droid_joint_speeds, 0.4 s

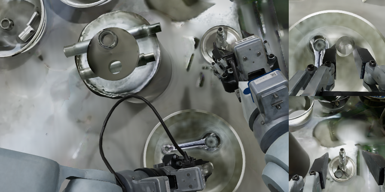R joints -42 27 -38 105 63 -5 22, 465 -208 207, 71 29 -65, 38 -93 0, 54. L joints 11 -75 94 -91 -64 17 -23, 220 -162 83, 12 -56 -82, -98 -21 -1, 23. Camera 300 -194 880, 9 21 -97, 2 -98 -21

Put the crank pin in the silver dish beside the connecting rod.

[0.00, 0.00, 0.00, 0.00, 0.00, 0.00, 0.00, 0.45, 0.15, -0.05, -0.03, 0.20, 0.12, -0.04, 0.07, 1.00]
